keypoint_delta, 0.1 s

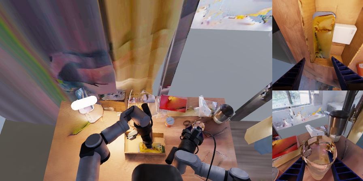R 371 1166 349, 52 34 78, 83 -1 -55, 51. L 96 1215 261, 25 91 -33, 3 34 94, 67. Camera 1328, 0 89 46, 100 0 0

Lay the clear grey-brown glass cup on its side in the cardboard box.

R465441507539525463469528503 L499472501498502506497500497
